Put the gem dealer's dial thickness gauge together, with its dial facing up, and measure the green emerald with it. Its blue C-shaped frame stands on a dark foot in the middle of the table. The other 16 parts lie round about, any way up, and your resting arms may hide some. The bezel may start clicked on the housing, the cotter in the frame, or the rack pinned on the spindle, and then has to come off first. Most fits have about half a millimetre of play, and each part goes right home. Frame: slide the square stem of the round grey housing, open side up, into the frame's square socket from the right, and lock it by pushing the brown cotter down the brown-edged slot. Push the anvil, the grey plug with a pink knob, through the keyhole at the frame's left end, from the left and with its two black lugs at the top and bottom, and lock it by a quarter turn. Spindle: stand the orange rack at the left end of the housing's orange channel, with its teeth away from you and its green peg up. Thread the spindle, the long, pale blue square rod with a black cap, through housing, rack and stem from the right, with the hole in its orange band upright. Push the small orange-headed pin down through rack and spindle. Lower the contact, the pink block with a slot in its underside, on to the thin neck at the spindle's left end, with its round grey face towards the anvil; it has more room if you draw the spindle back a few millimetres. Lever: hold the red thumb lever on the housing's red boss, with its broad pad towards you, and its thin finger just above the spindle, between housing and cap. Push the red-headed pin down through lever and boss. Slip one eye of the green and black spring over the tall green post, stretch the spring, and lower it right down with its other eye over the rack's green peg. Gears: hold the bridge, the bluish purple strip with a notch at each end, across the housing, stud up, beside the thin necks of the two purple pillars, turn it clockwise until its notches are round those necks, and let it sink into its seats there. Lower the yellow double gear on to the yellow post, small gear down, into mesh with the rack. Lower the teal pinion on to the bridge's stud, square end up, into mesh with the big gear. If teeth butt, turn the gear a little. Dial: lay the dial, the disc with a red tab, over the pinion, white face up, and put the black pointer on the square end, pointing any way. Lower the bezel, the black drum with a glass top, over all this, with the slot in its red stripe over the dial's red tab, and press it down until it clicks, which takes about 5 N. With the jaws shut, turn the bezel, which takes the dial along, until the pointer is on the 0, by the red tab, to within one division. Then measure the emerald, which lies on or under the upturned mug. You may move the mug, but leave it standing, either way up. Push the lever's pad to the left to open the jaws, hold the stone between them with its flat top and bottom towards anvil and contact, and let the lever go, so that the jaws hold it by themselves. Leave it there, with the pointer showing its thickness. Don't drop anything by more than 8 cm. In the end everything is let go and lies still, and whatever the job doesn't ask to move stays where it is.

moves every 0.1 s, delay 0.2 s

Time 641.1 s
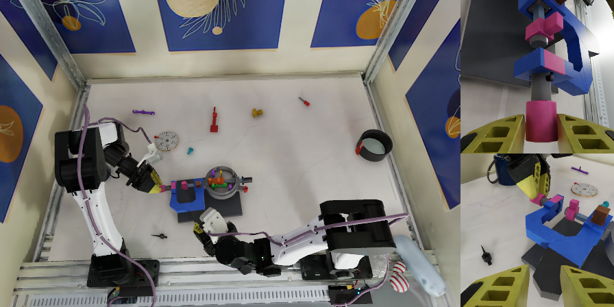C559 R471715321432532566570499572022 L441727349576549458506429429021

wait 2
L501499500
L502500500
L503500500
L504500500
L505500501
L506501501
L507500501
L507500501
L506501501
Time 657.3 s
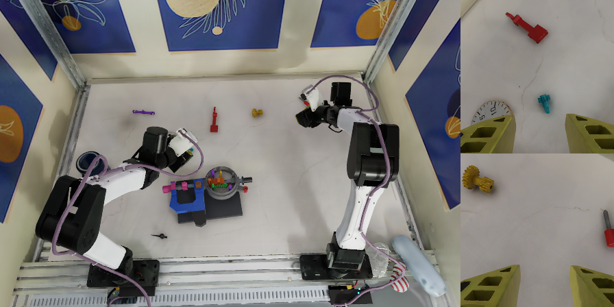C559 R559727425455568558578498563035 L459722387537564567566532432036

R513510516495495502505 L504495527498483497500
R512510518494495502505 L504498528496482497500
R515510527495495502500 L508499532495481496500
R511510516495496502500 L505498525497484498500
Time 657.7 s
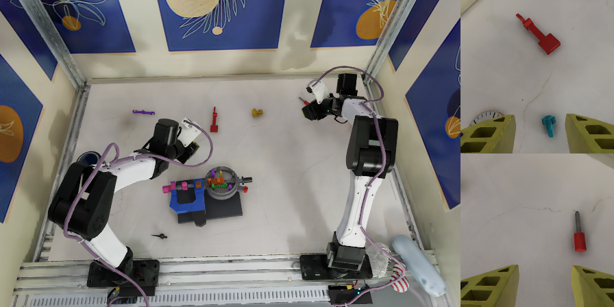C559 R566730434457570556578498563039 L462723394532566568576526440036

R503509502495496503500 L507501528496481497500
R495507492495495504500 L510504534493478496500
R492503494496495504500 L508503530495481497500
R491501497498495504500 L508504530494480497500
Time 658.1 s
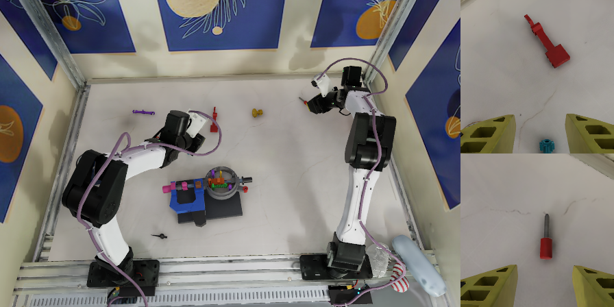C559 R572732440458572555578498562040 L466724402526569568584519449036

R491500498498496504500 L507507530492477497500
R491501498498496504500 L506506528494481498500
R493501498499497504500 L506508526494481498505
R495501498499497503500 L503510521493481498505
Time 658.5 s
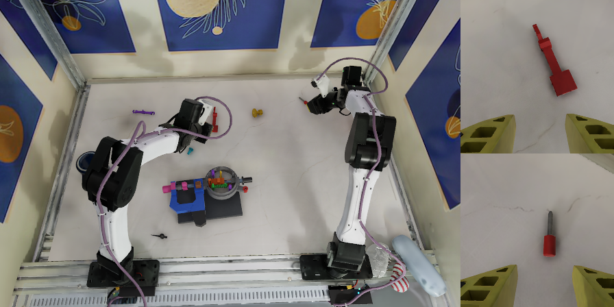C559 R572732440457573553577499563040 L472726412520572566592510462036

R496501498 L506509525493481498500
R497500499 L503506516495485500500
L500506511496486501500
L499506510496488502500
